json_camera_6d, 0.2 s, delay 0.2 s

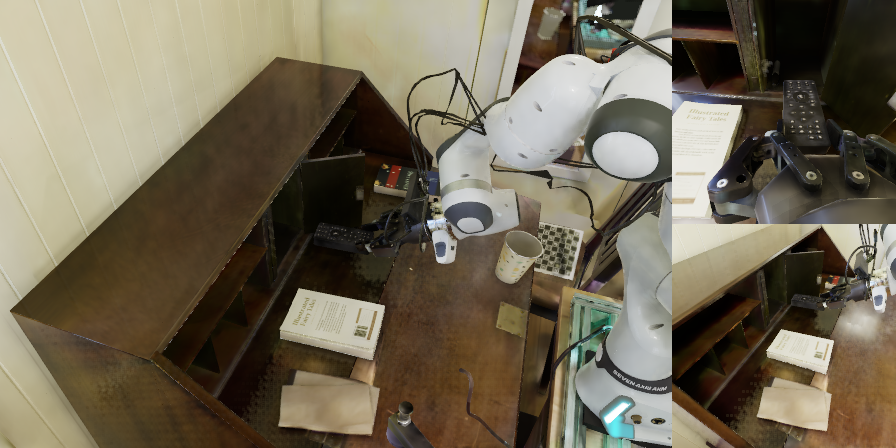R 62 31 1177, -86 20 47, 24 -66 71, 57. Camera 901, 0 -74 -67
{"arm": {"position": [0.062, 0.031, 1.177], "rotation": [-0.452, -0.727, -0.517, 0.243, -0.658, 0.713], "gripper": 0.057}}

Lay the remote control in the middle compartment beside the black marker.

{"arm": {"position": [-0.007, 0.032, 1.189], "rotation": [-0.446, -0.748, -0.491, 0.298, -0.642, 0.707], "gripper": 0.017}}
